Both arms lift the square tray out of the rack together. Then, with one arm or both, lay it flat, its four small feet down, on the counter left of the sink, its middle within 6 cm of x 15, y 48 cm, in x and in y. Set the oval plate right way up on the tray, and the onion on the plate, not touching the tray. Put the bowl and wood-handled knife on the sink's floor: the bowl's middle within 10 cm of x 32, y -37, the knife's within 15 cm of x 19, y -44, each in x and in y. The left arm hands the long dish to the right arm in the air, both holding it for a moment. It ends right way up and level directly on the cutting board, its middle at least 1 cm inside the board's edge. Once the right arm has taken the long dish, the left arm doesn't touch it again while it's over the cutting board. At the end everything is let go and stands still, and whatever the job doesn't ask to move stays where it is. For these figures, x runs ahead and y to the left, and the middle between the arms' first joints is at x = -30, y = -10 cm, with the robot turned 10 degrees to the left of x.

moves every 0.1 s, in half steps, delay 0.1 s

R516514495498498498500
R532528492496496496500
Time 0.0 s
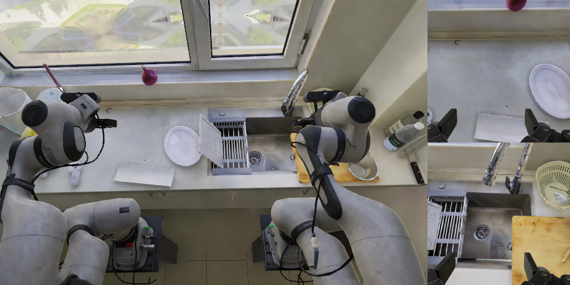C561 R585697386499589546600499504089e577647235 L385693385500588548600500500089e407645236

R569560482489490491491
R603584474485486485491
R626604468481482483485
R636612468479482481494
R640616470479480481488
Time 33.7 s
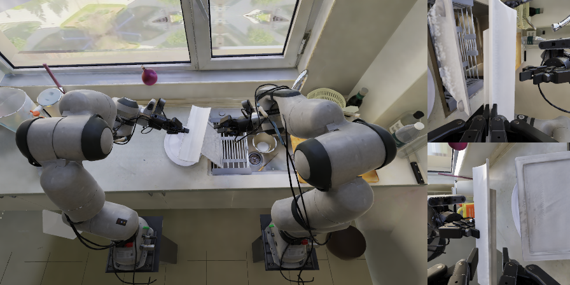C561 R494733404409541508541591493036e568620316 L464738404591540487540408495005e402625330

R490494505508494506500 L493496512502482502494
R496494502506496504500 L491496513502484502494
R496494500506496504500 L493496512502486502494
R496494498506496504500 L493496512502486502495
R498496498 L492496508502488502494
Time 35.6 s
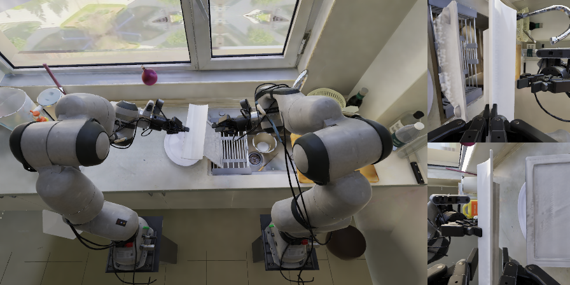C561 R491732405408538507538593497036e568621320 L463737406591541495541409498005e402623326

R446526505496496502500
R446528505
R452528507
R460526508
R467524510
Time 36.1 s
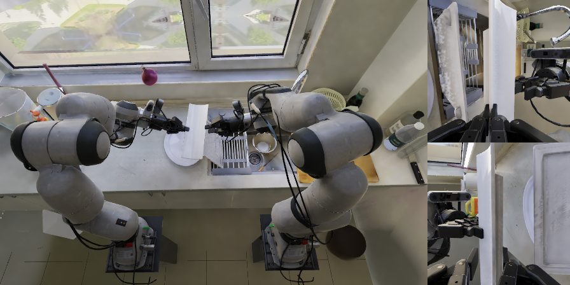C561 R482735405406535504535594496036e566622325 L463737406591541495541409498005e402623326

R478518507502502494500
R486514507502502494500
R494510504502502494500
R498508504
R498508504502502496465
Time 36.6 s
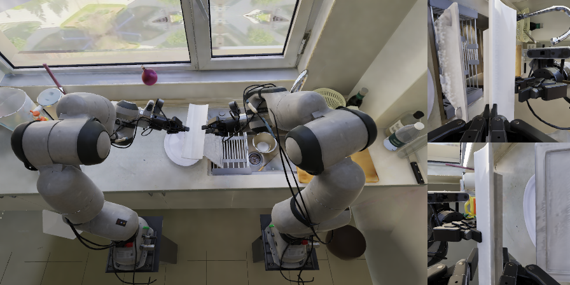C561 R480737405407535504535594496036e565623328 L463737406591541495541409498005e402623327

R498508502502502496465
R498506502502500496467
R500504500500500498476
R500502502500500498485
R502500502500500500495
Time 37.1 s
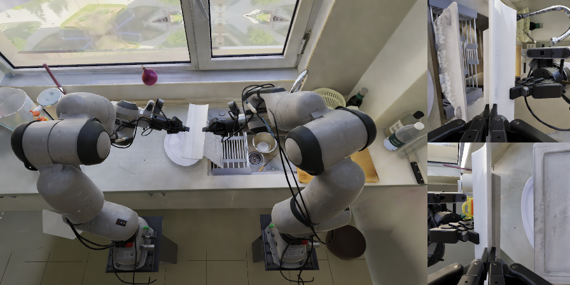C561 R479738406407537505537593497005e565623327 L463737406591541495541409498005e402623327

R502500502500500500495
R502500502500500500495
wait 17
L500500496500500500529
L500500496500500500529
L498500498500500502527
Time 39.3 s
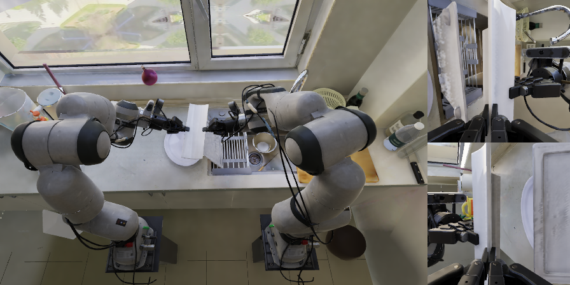C561 R480738406407538505537593496005e565623328 L464736406592540494540408498016e402623326

R496496496 L494506502502498504518
R513494489500500500495 L478504503500498504510
R535498484500502498495 L462500502
R585508475500508494495 L442486503
R630516466500514492495 L428470504
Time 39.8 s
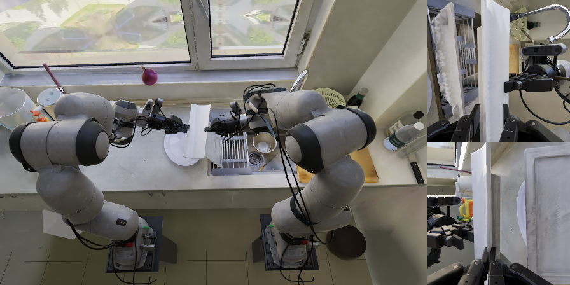C561 R484741407408539506539592495005e567623328 L461735406591540494540408498035e401623325

R666518456499518490495 L438464504
R679514449499520490495 L452466503
R679508443500520492495 L474478502
R673504442500520492495 L488492501
R667502442500520494495 L496502500
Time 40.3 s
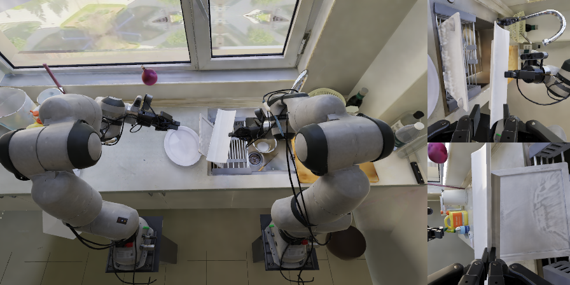C561 R518750403414549517547587488005e573621322 L452729407591540495540408498035e398621321

R665502444500520494495 L498508500
R663500446500520496495 L498510500
R661498450500522496495 L496510500
R660496457500522496495 L498508500
R658494461500522498495 L498508502
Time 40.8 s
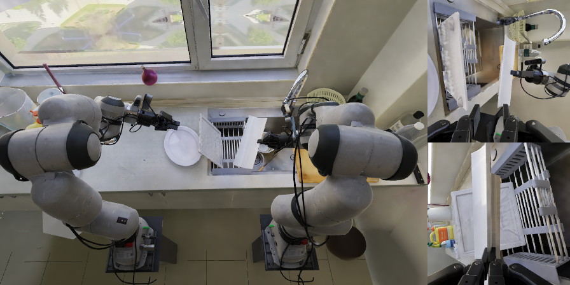C561 R554756397422557528553582479005e579620316 L452729406591540495540409498035e398621321

R656490465500522498495 L498508502
R656490469500522498495 L498506502
R659488477500522498495 L498506504
R659488483500522498495 L498504504
R661494486498524500495 L498504504
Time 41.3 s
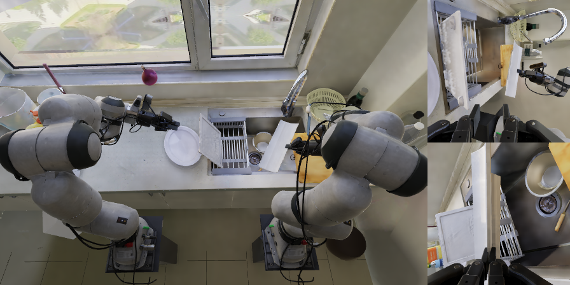C561 R589758392432562539554578469005e586620314 L452729406591541494541409498035e398621321

R661498486496524500495 L498502504
R662502488494524500495 L498500504
R664504488494522500495 L498500504
R660506491492522500495 L500500504
R656506493492522500495 L500500504
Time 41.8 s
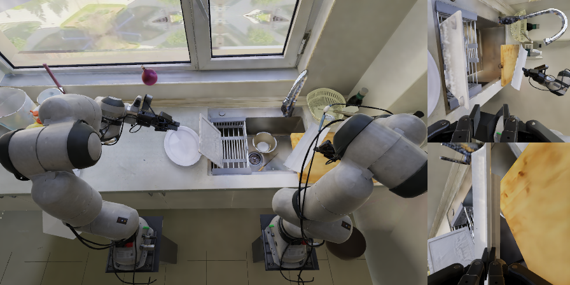C561 R623759389444567548554574459005e594623318 L452729406591541494541409498035e398621321

R628516496494518502495
R600524498494514504495
R556548503496508506495
R524566507498506508495
R503574512502504508495
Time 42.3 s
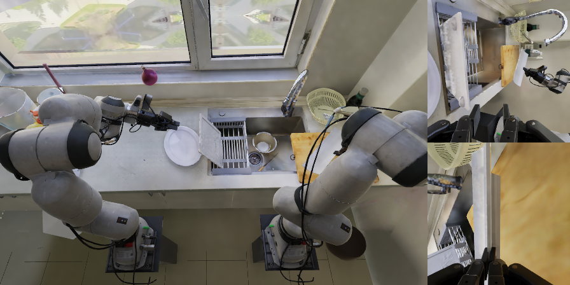C561 R644766386450571549552570451005e602628327 L452729407591541495541409498035e398621321

R493574514504502508495
R491556517506502506495
R493538518506502506495
R497514520508502506495
R497500516508502504495e512504495
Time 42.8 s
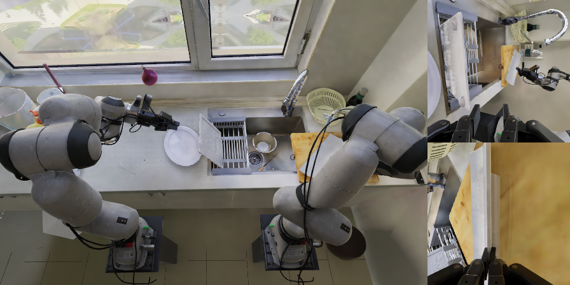C561 R643778386448570548550571451005e608635335 L452730407591541495541409498035e398621321

R497498514506504502495e510502493
R495498510506504502495
R494506508504502502514
R494512508504502500505
R494518508504502500514
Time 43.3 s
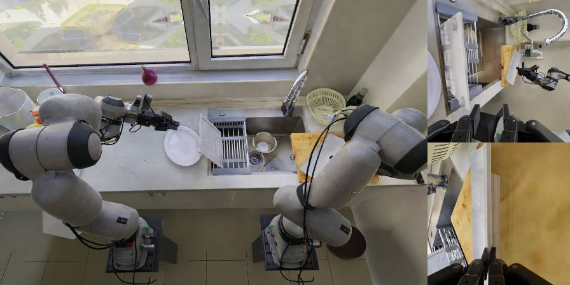C561 R644778387448569549550572452014e610636335 L452729407591541495541409498035e398621321

R494522508502502500505
R494518508502502500508
R496512508
R496506508
R498502506
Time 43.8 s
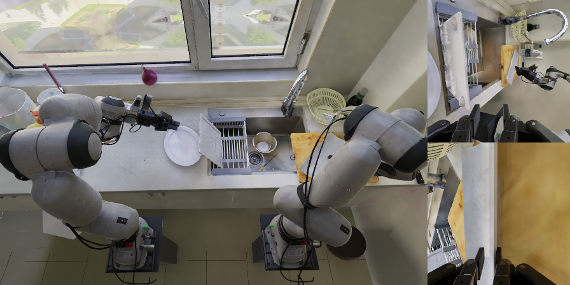C561 R643781387447569549550572452019e611637336 L452729407591541494541409498035e398621321

R498500506
R498500504
hold
hold
R496500498
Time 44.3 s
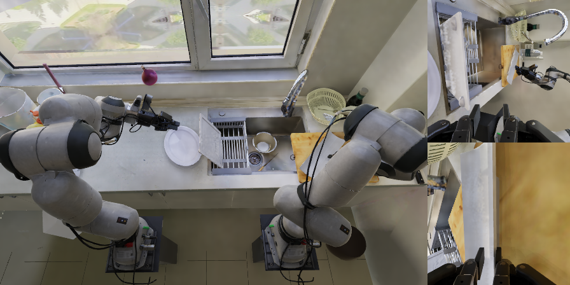C561 R643781388448569551549573452019e611637336 L452730407591541495541409498035e398621321

R496500498
R496500498
R496500498
hold
hold
hold
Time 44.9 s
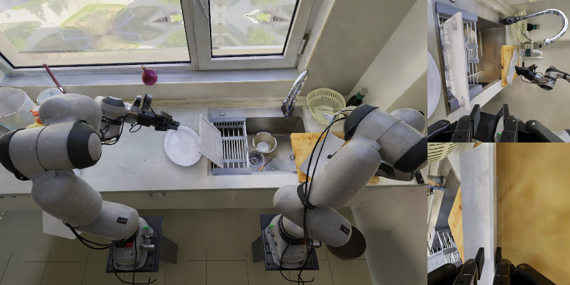C561 R643782388448569551549573452019e610636335 L452730407591541495541409498035e398621321

hold
R511482489
R521468479
R530430470
R534394464
R524348469
R512320473
R483328481494500500500
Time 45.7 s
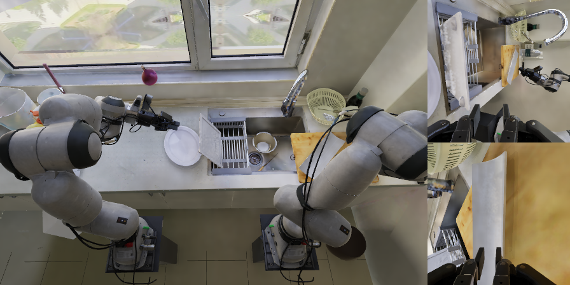C561 R650766384449569552551572453019e605631327 L452730407591541495541409498035e398621321

R455348487488498495500
R406392496479492483500
R370432504470490470500
R333464514463486458500
R311480519461484450500
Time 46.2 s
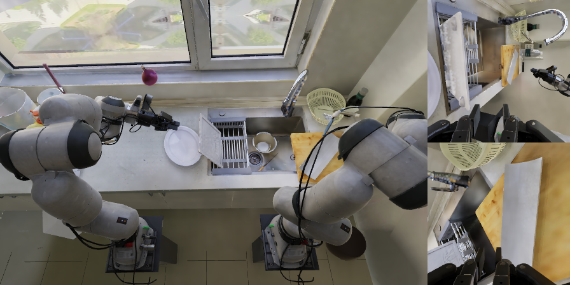C561 R637747386456580540562559449019e588620307 L452730407591541495541409498035e398621321

R303486518461484444500
R307488515463484442500
R314490511464484440500
R324492510466486440500
R328496508469486442500
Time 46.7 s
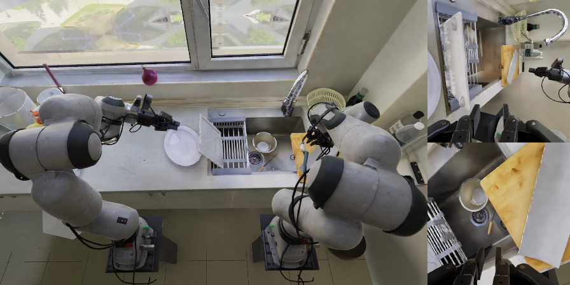C561 R599745391485598512584519450019e569618291 L452730407591541495541409498035e398621321

R332498508473486446500
R332504502477484449500
R332504498477484453500
R329506494482484459500e490498543
R325508494486482463500e502494562
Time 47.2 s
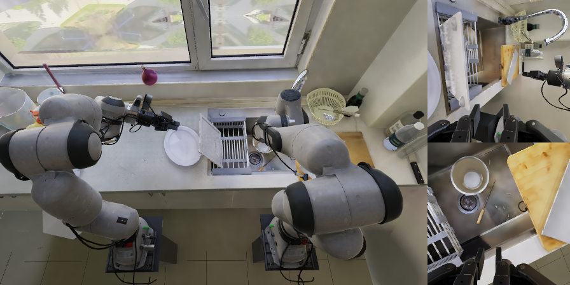C561 R565747391518598500591484462019e559619290 L452730407591541495541409498035e398621321

R323514488490482467500
R321520483494480470500
R320524477499480476500 L506510506500500508500
R320526473503480478500 L515518511501498516500
R320526469505480480500 L525528515500496528500
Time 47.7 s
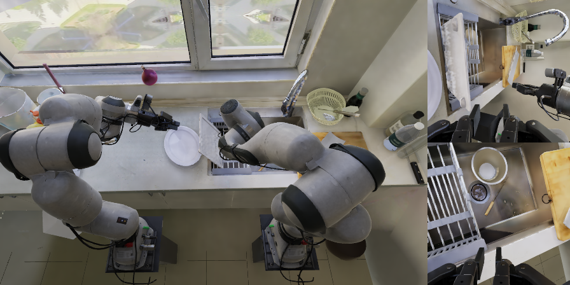C561 R531751385536593505591466477019e557620300 L452731408590544496544410497035e399621321

R316526469505480482500 L535532516498496534500
R316528469505480484500 L537530518496494538500
R316532473505482486500 L537526518496494540500
R339538485513480487505 L533524518496492540500
R362546496521478489505 L529524518496490540500
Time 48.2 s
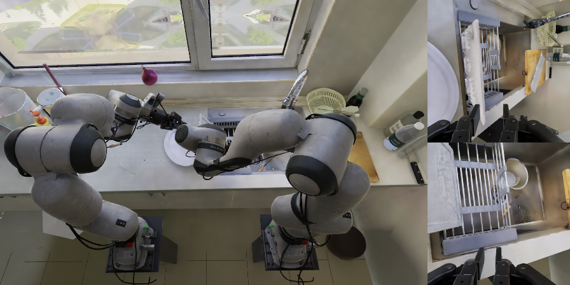C561 R498754377544587520590457492020e556623321 L459740412577564498564423497035e403621321

R395550514535470490512 L529526518496490540500
R417550525548464491507 L529528518496490540500
R436542530552464493512 L529530520496490538505
R446532531552466493505 L529534522496490538505
R462522528542476496507 L523534523496490534500
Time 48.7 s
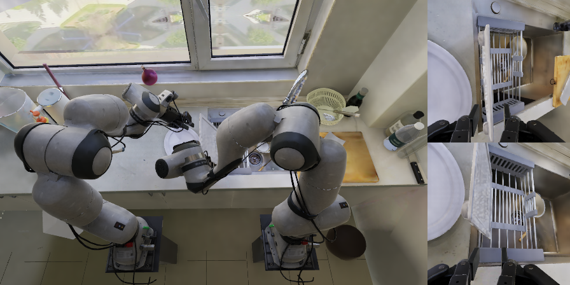C561 R482763377538577551589454504038e547631336 L466745415558581501581442499040e407622321

R472516528534482496500 L519532521496490528500
R484508527524492497500 L509520517497492518500
R494504526518498499500 L501512512497492510500
R497500524512500499500e482508497 L494504508496494506500
R497498524510502499500 L492500504496494504500
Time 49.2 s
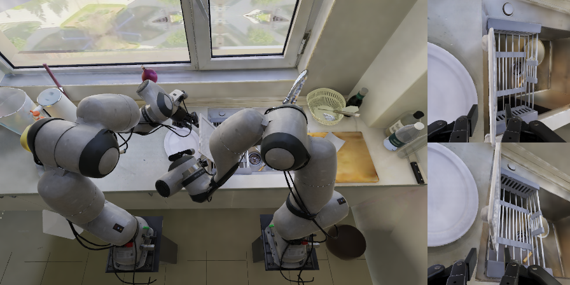C561 R478765377534571562588452506040e542634337 L469749417549587502587451501040e410623323

R497498522510502499500 L494500504496494502500
R495496520510502499500 L494500502496494502500
R495496518508502500500 L494500502
R497496512506502500500 L496500502
R496498506 L496500502
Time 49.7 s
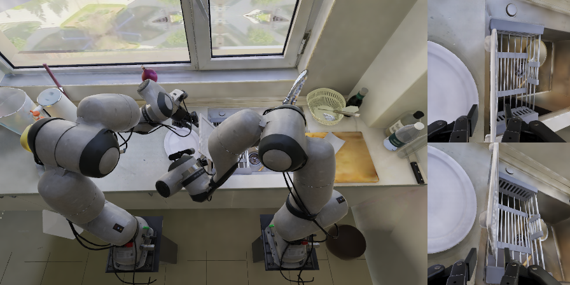C561 R478765380535568564588452504040e541635336 L469749418548588502588452504040e410623324

hold
hold
R500504500
R502504500
R500504500
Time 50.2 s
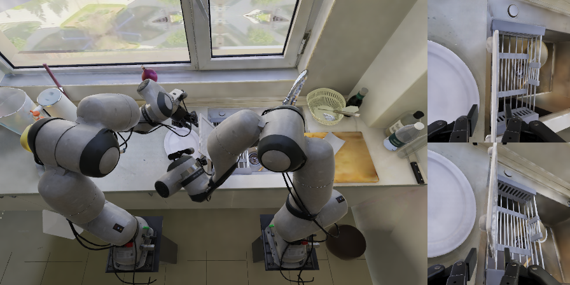C561 R478764380535567565588452503040e540635336 L468749418548588502588452504040e410623324

hold
hold
hold
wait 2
R509514514 L510516499
R514526525 L518532499500502500500
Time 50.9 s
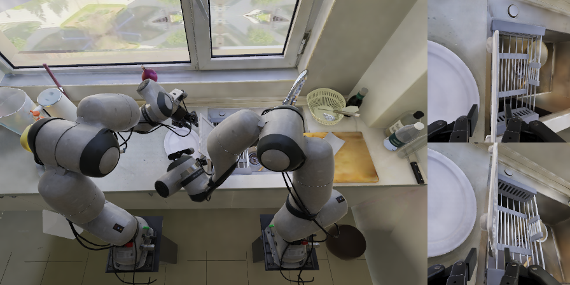C561 R478765381535567565588452503040e540636338 L468750418547588502588452505040e411624325

R523546543 L532556500500504500500
R529562550498502502500 L544572503
R527566550 L549574507502504500500
R521566545496502504500 L549570509
R514554535496502504500 L541556510
